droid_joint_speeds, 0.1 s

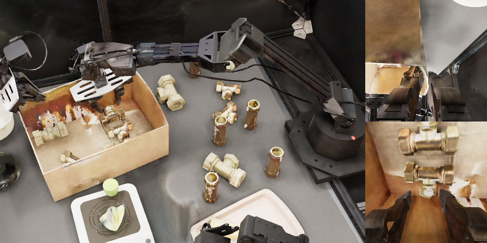R joints -23 52 -44 -14 83 60, 268 37 36, 19 -10 -98, -15 98 -13, 40. L joints 61 -6 43 122 -36 -86, 271 194 123, 14 -67 -73, 98 19 1, 6. Camera -609 108 1022, 61 -19 -77, -29 -96 0

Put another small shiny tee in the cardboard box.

[-0.01, -0.25, -0.32, 0.00, 0.54, -0.10, 0.14, 0.00, -0.01, -0.01, 0.02, -0.01, -0.03, 1.00]
